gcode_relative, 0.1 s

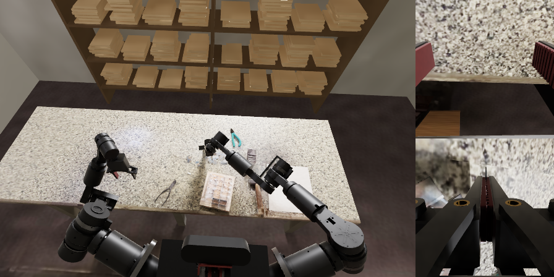R 664 63 34, 55 9 -83, 82 14 55, 0. L 366 480 151, -3 2 -100, 4 -100 -2, 86. Camera -91 16 1249, 56 3 -83, 6 -100 0

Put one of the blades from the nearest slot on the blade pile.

T1 G91 G1 X0.0 Y0.0 Z-0.6 A0.0 B0.0 C0.0 S0.0
